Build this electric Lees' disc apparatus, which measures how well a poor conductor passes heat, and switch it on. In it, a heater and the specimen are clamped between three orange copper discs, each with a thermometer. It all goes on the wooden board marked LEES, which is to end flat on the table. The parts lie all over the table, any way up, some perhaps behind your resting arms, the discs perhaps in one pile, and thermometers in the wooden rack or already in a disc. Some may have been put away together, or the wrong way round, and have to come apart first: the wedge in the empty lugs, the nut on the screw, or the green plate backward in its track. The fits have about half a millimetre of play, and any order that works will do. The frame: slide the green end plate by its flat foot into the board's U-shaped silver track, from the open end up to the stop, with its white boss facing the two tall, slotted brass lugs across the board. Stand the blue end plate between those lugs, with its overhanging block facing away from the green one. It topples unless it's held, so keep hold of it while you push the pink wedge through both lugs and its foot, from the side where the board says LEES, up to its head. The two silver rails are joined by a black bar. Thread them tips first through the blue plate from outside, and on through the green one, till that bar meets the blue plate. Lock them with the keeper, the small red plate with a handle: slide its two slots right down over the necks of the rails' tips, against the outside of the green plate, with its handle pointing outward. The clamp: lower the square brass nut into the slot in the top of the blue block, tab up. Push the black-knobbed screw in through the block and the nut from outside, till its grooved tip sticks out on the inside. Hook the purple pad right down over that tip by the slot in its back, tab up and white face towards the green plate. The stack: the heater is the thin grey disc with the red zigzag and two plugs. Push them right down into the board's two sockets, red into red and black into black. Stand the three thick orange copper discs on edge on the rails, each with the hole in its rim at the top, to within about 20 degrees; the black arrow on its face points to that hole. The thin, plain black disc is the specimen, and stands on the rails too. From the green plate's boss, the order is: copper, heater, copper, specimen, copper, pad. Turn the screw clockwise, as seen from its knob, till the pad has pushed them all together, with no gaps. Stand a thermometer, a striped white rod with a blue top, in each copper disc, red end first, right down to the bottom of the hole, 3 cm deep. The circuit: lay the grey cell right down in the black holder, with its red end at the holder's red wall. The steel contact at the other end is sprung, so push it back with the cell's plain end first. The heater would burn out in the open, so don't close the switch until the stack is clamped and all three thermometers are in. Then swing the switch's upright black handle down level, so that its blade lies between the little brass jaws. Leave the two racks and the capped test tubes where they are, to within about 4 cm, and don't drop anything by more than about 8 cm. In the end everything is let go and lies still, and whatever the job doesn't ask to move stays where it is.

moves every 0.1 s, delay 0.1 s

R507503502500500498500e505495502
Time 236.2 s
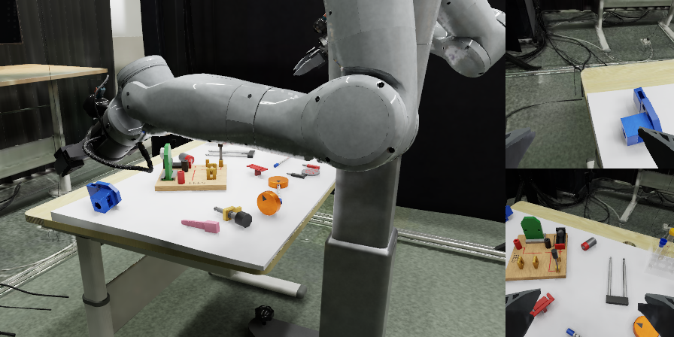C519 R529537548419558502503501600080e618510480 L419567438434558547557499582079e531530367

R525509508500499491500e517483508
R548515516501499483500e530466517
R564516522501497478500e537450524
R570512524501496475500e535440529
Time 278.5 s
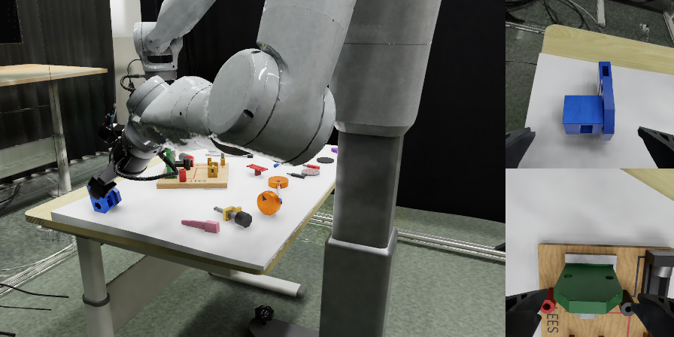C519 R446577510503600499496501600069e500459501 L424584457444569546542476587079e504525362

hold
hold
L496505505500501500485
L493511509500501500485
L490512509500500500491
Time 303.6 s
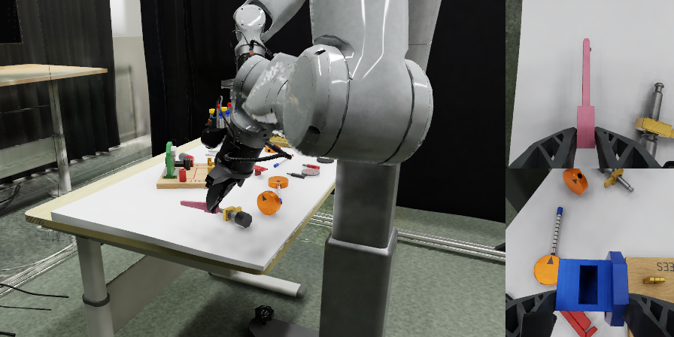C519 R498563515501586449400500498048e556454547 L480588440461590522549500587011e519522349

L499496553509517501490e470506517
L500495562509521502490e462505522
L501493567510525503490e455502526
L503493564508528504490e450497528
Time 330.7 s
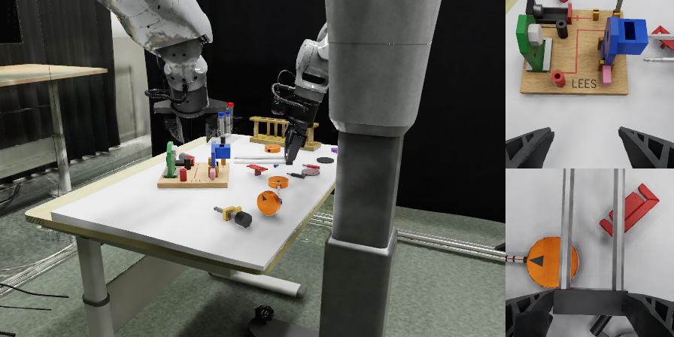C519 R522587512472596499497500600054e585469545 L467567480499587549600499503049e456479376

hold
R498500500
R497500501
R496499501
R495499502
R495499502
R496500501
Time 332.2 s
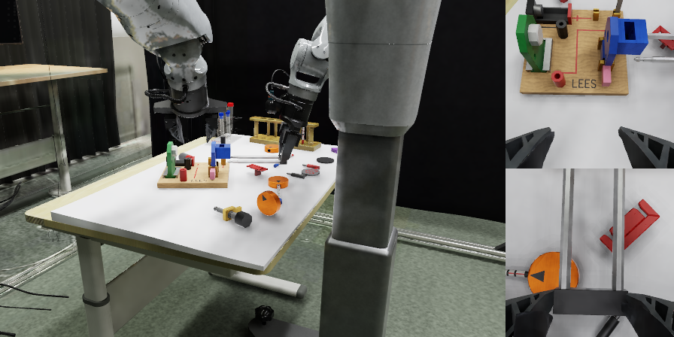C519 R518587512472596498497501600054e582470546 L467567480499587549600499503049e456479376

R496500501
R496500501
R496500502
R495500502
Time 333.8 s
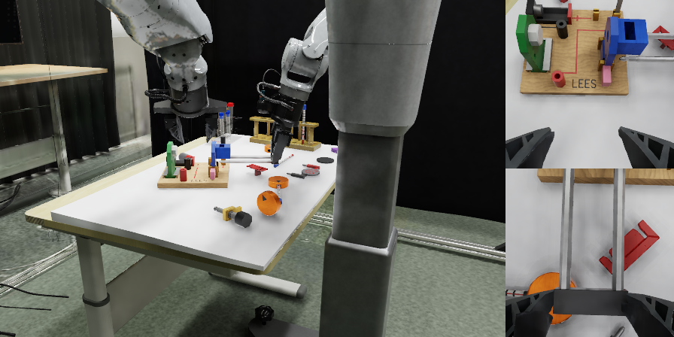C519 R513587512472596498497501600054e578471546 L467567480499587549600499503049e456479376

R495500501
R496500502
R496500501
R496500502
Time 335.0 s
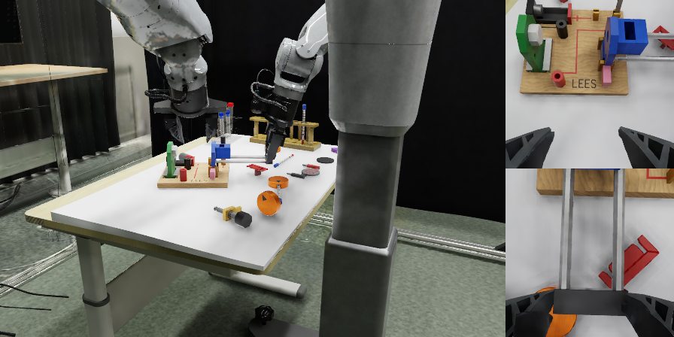C519 R509587512472596498497501600054e575472546 L467567480499587549600499503049e456479376

R495500501
R496500502
R498500502
hold
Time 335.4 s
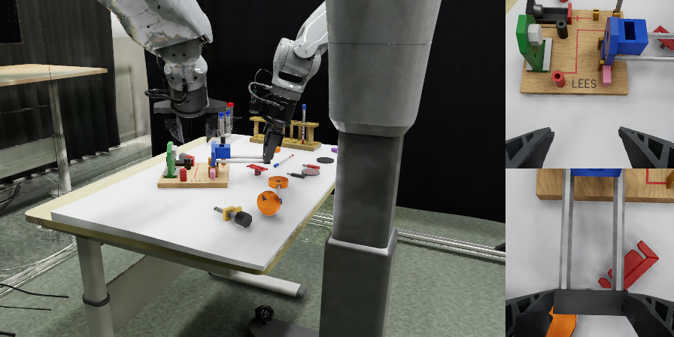C519 R508587512472596498497501600054e574473546 L467567480499587549600499503049e456479376

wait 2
R497500501
R496500500
R495500500
R495500501
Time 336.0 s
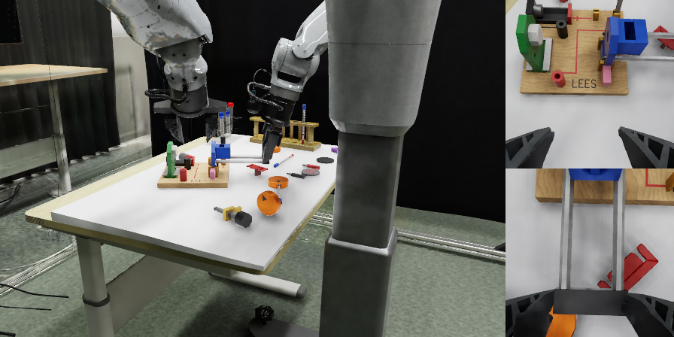C519 R507587512472596498497501600054e574473546 L467567480499587549600499503049e456479376

R495500501
R496500500
R496500500
R495500501
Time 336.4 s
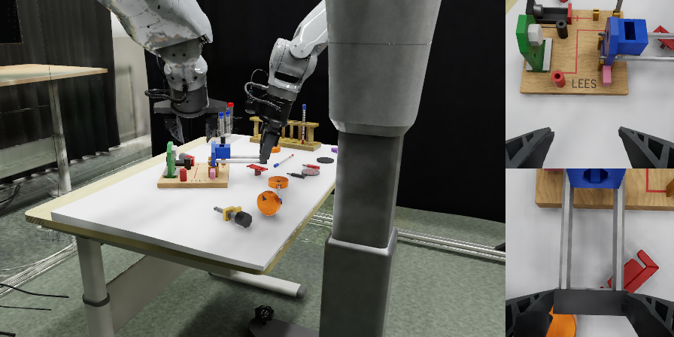C519 R505587512472596498497501600054e572473547 L467567480499587549600499503049e456479376

R495500501
R496500501
R496500501
R495500501
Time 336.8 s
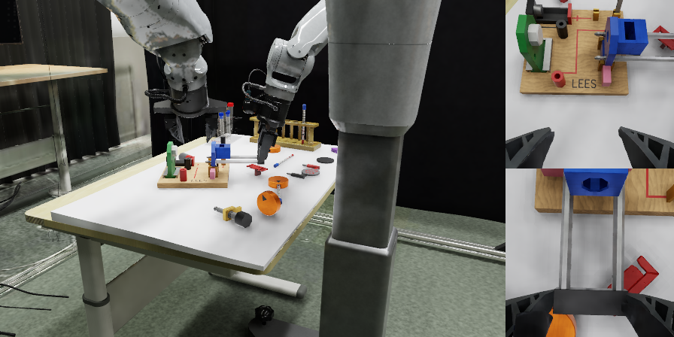C519 R504587512472596498497501600054e571473547 L467567480499587549600499503049e456479376

R495499500
R496500500
R496500500
R495500500
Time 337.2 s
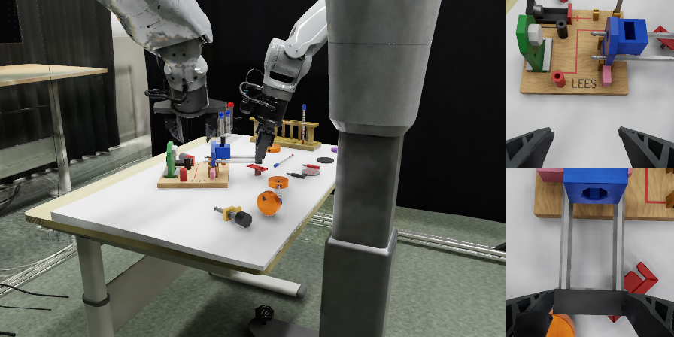C519 R502587512472596498497501600054e570474546 L467567480499587549600499503049e456479376

R495500500
R495500500
R496500501
R496500501
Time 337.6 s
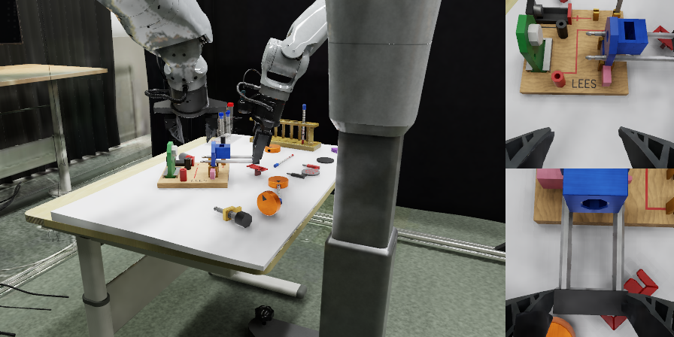C519 R500587512472596499497501600054e568474546 L467567480499587549600499503049e456479376

R496500500
R495500500
R495500500
R495500500
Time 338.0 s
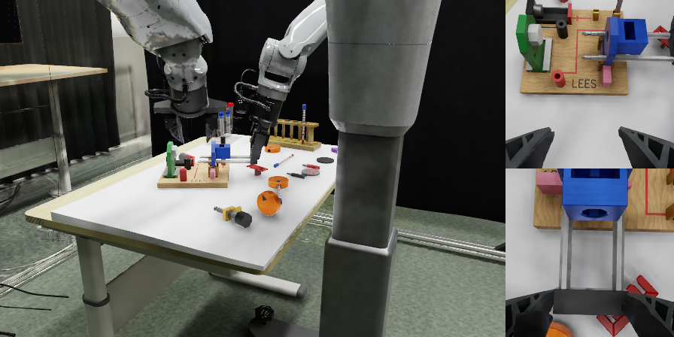C519 R499587512472596498497501600054e567474546 L467567480499587549600499503049e456479376

R496500500
R496500500
R496500500
R495500500
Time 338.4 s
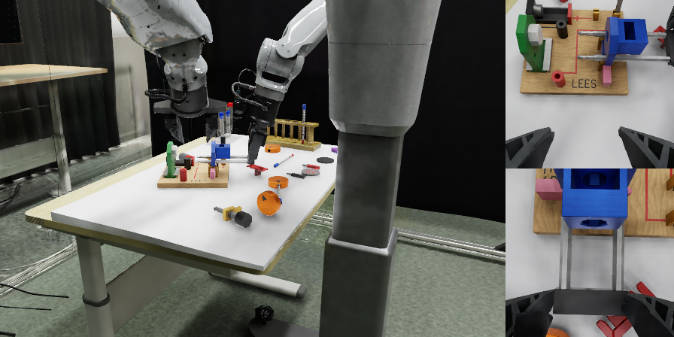C519 R498587512472596499497501600054e566475546 L467567480499587549600499503049e456479376

R495500500
R496500500
R496500500
R496500500
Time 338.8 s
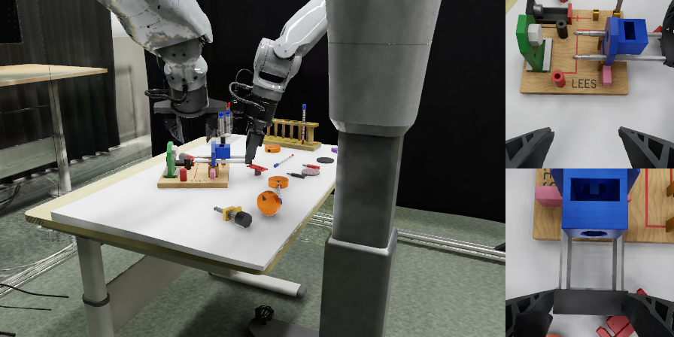C519 R496587512472596499497501600054e565475546 L467567480499587549600499503049e456479376

R496500500
R496500500
R496500500
R495500500
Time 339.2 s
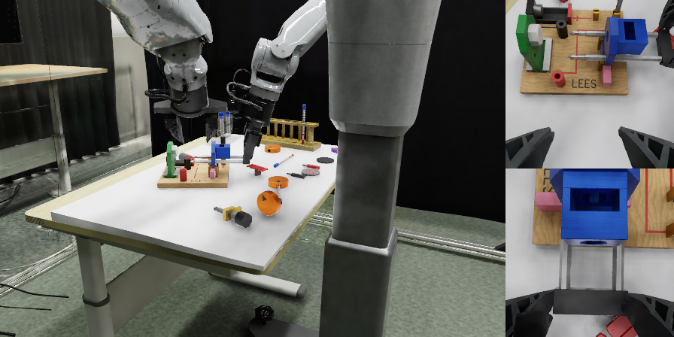C519 R494587512472596499497501600054e564475546 L467567480499587549600499503049e456479376

R495500500
R495500500
R496500500
R496500500
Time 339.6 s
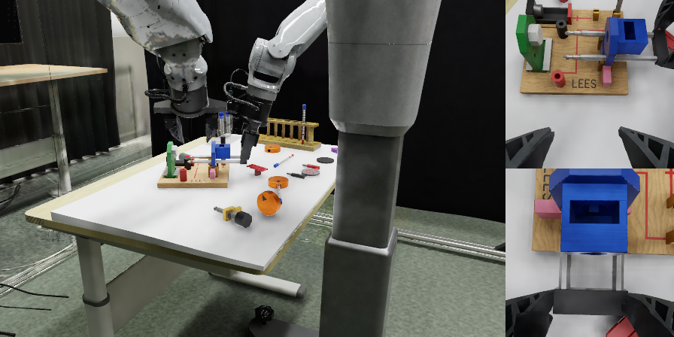C519 R493587512472596499497501600054e562476546 L467567480499587549600499503049e456479376

R496500500
R496500500
R496500500
R495500500
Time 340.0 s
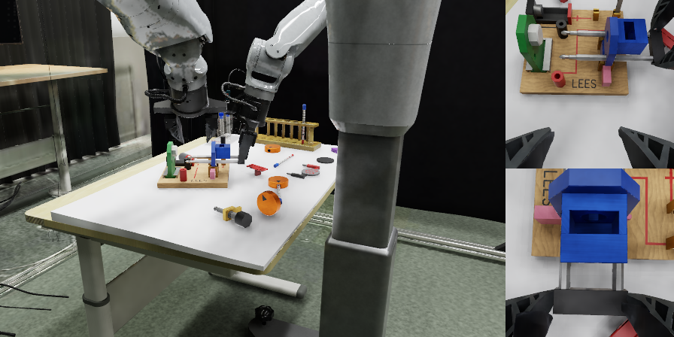C519 R491587512472596499497501600054e561476546 L467567480499587549600499503049e456479376

R495500500
R496500500
R496500500
R495500500
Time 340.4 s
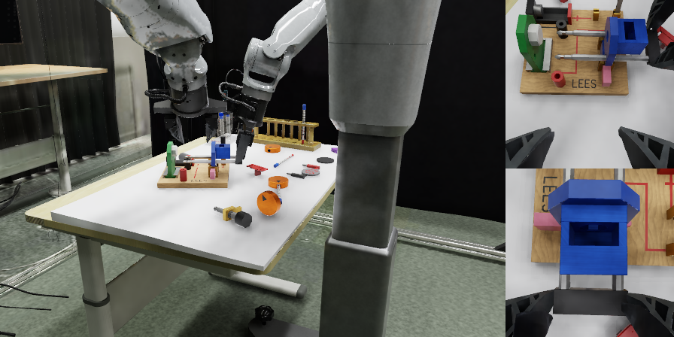C519 R490587512472596499497501600054e560476546 L467567480499587549600499503049e456479376

R495500500
R496500500
R496500500
R496500500
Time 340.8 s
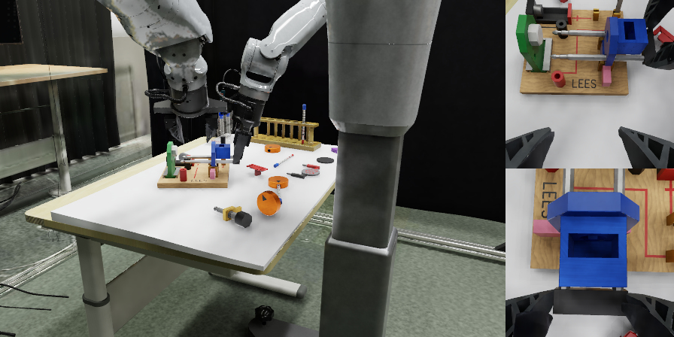C519 R488587512472596499497501600054e559477545 L467567480499587549600499503049e456479376

R495500500
R495500500
R496500500
R496500500
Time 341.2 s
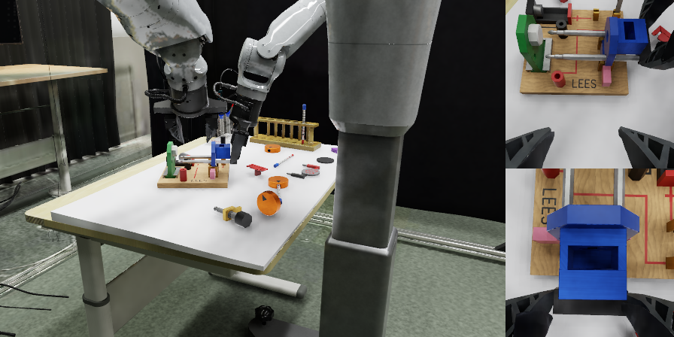C519 R486587512472596499497501600054e557477545 L467567480499587549600499503049e456479376

R496500500
R495500500
R495500500
R496500500
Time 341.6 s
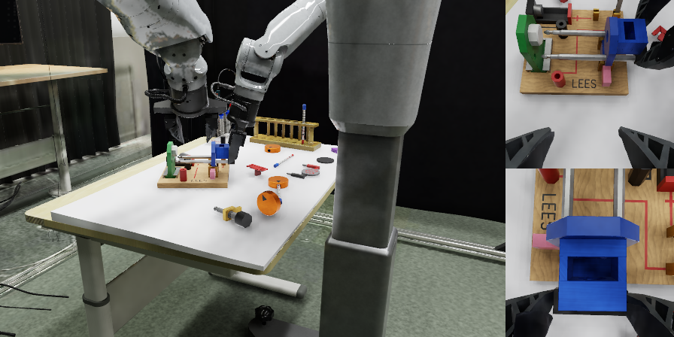C519 R485587512472596499497501600054e557477545 L467567480499587549600499503049e456479376

R498500500
hold
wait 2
R498500500
R497500500
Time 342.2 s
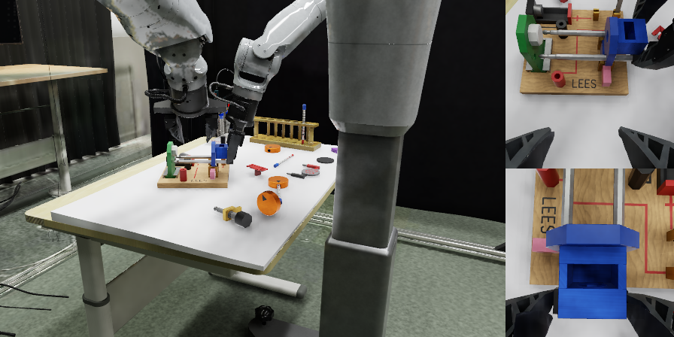C519 R484587512472596499497501600054e556477545 L467567480499587549600499503049e456479376

R497500500
R497500500
R497500500
R497500500
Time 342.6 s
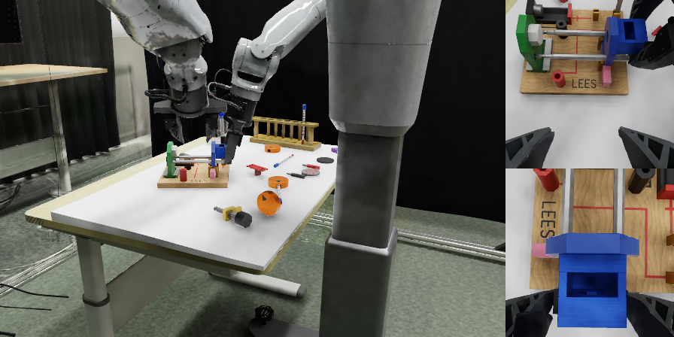C519 R483587512472596499497501600054e555477545 L467567480499587549600499503049e456479376

R497500500
R497500500
R497500500
R497500500
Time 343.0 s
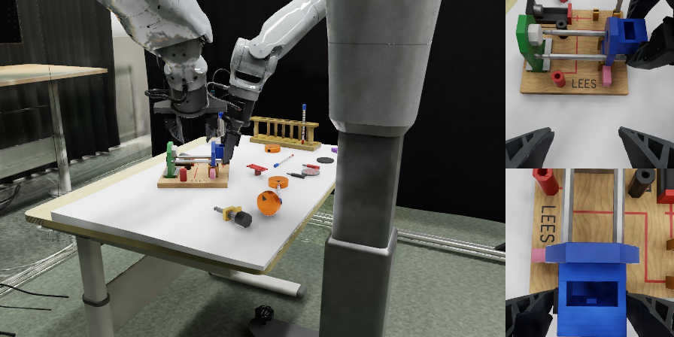C519 R482587512472596499497501600054e554478544 L467567480499587549600499503049e456479376

R496500500
R496500500
R498500500
hold
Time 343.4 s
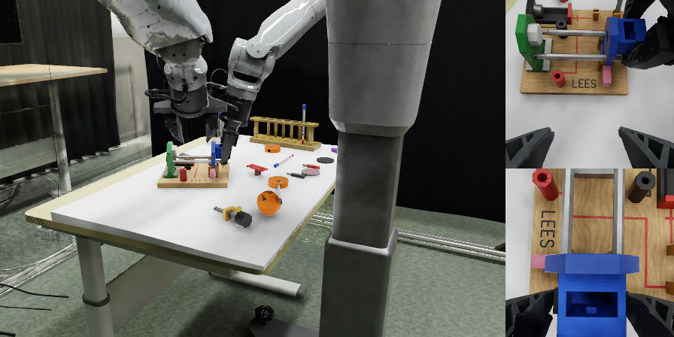C519 R481587511472596499497501600054e553478544 L467567480499587549600499503049e456479376

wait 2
R498500500
R496500500
R496500500
R496500500
R496500500
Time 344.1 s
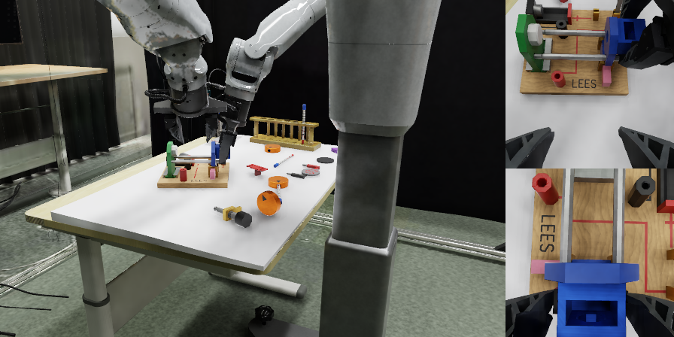C519 R479587511472596499497501600054e552478544 L467567480499587549600499503049e456479376

R496500500
R497500500
R497500500
R497500500
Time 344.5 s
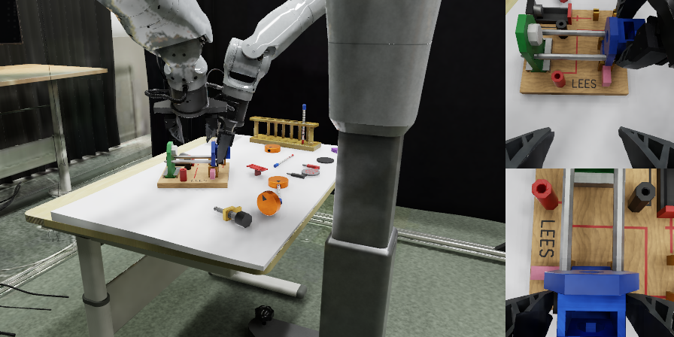C519 R478587511472596499497501600054e551478544 L467567480499587549600499503049e456479376

R496500500
R496500500
R498500500
R500500500
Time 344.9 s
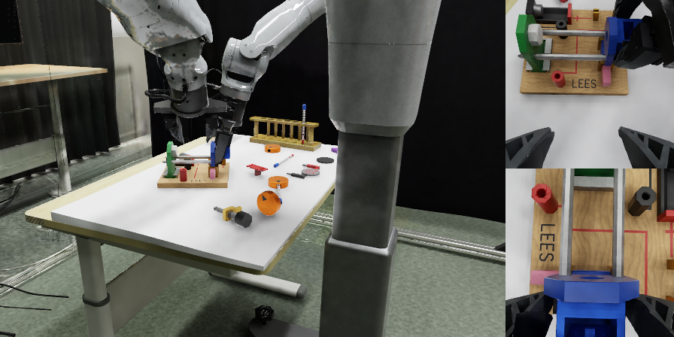C519 R477587511472596499497501600054e550478543 L467567480499587549600499503049e456479376

hold
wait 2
R500500500500500500515
R500500500500500500515
R501496500500500500513
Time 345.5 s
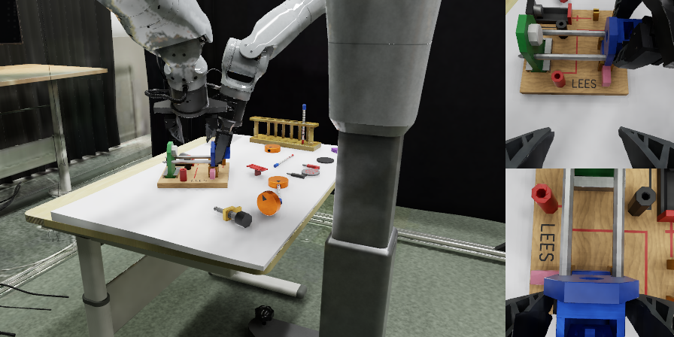C519 R477586511472596499497501600066e551478544 L467567480499587549600499503049e456479376

R502493500
R504488500
R505485500
R505481500
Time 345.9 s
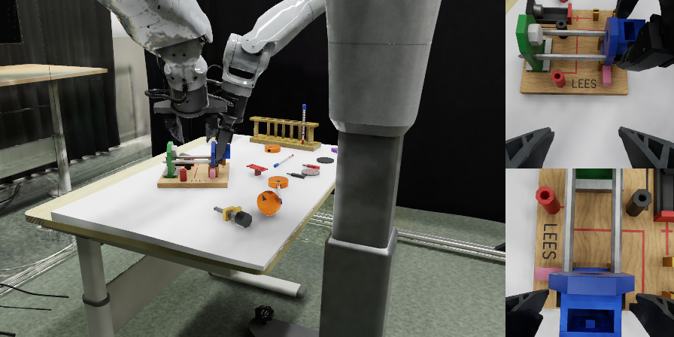C519 R479582511472596499497501600067e553475545 L467567480499587549600499503049e456479376

R506478501
R504465501
R501454501
R497468500
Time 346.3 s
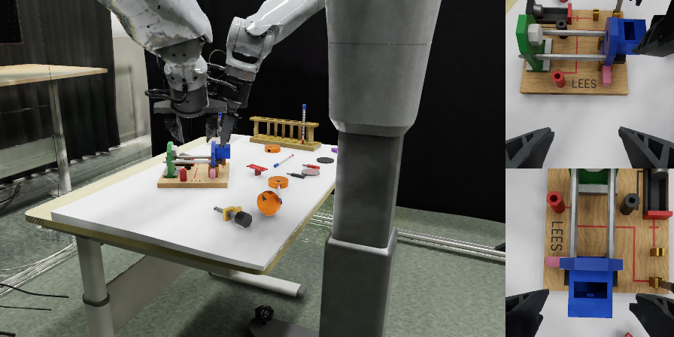C519 R481570511473596498497501600067e557472546 L467567480499587549600499503049e456479376

R497488500
hold
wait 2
L495501494508502499500
L490502487516504499500
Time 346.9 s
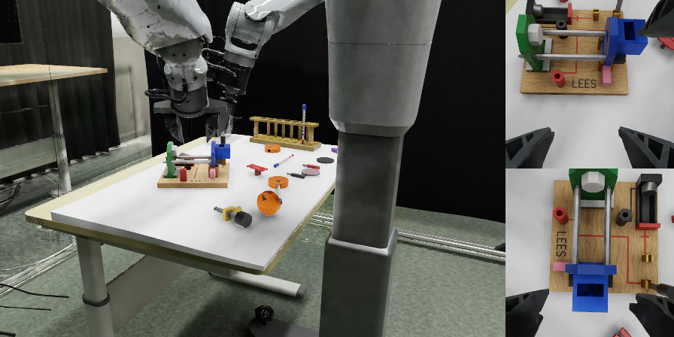C519 R480567511472596499497501600067e559470547 L466565481501584555600499501049e457479372

L484508472516503499500
L484508468516504498500
L488507477509502499500
L485508477507501499500
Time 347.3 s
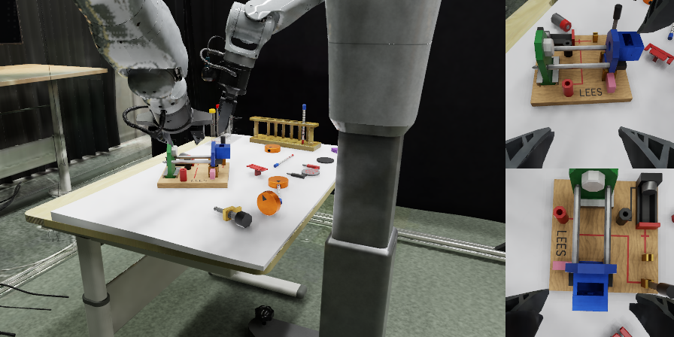C519 R480567511472596499497501600067e559470547 L460568471504571570600498496049e461479358

L484504477512503499500
L479510471509501500500
L481509471510502499500
L482506473512503499500
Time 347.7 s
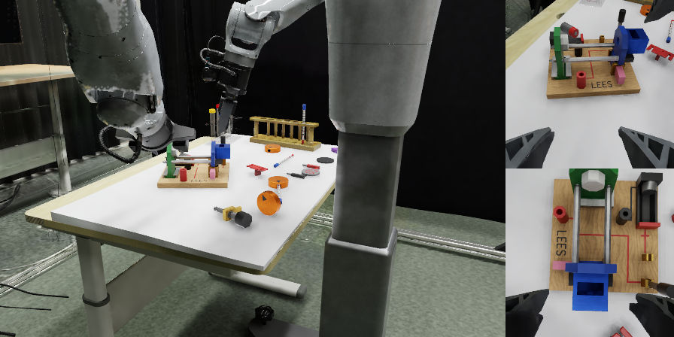C519 R480567511472596499497501600067e559470547 L455568463510557582599497490049e464479351

L479510471510501500500
L485509477509502499500
L487507481508502499500
L488505485507501500500
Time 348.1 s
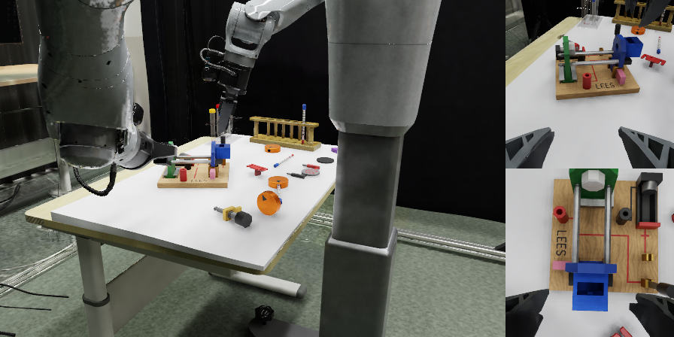C519 R480567511472596499497501600067e559470547 L448570453513544589599498487049e467482349

L491504489506501500500
L494503493504501500500
L495503494504501500500
L496501495506501499500
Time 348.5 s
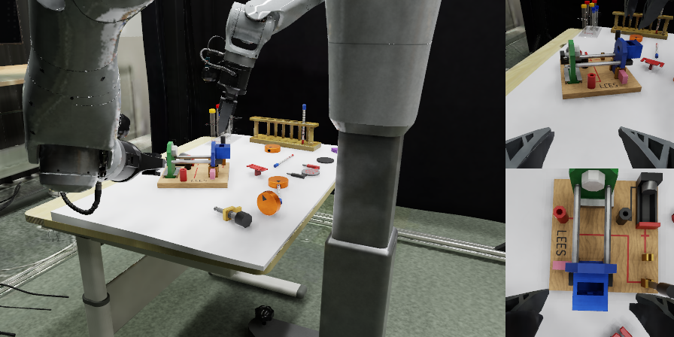C519 R480567511472596499497501600067e559470547 L445571450515536592599499484049e467486351

L495503494506501499500
L495503494506501500500
L495502494506501500500
L496502495504501500500
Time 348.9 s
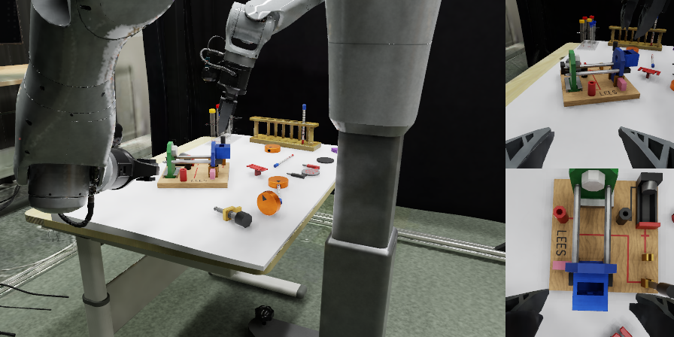C519 R480567511472596499497501600067e559470547 L444571447517528595598500482049e467489353

L497502498
hold
hold
hold
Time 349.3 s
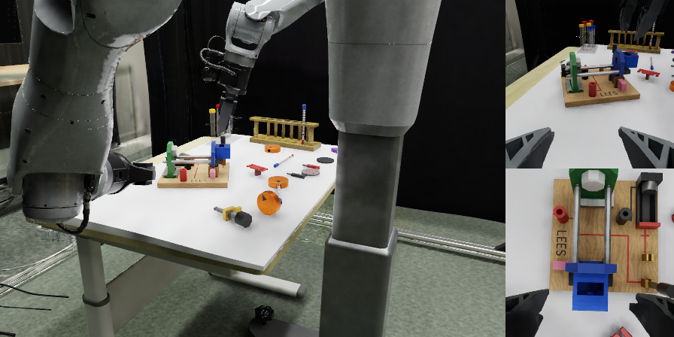C519 R480567511472596499497501600067e560469547 L443571447517527595598500482049e468490353

R504496503501496500500
R508492505501492501500
R507493505502487502500
R505498503502483502500
R504500502502482502500
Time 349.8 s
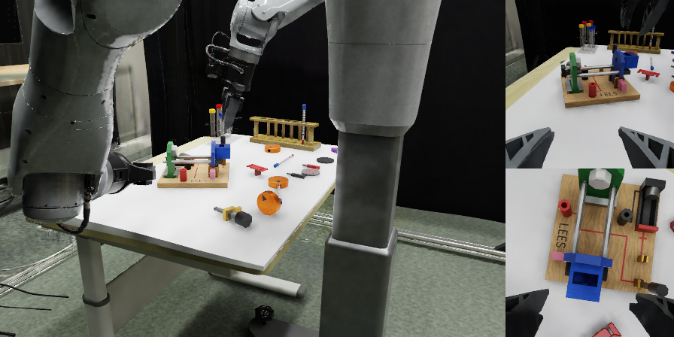C519 R482565513471595496478498598067e563468547 L443571447517527595598500482049e468490353

R505501503503482502500
R505501503504482503500
R505502502503482503500e502489501
R505502502503482503500e502488501
